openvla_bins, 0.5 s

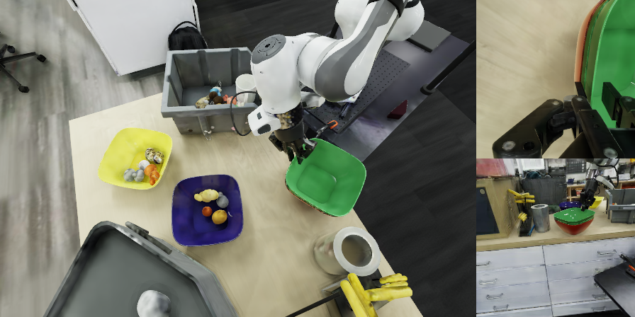R 172 -1 660, 33 60 73, 77 28 -57, 25. Camera 703, 0 -44 -90

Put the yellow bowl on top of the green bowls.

123 123 122 128 127 128 112
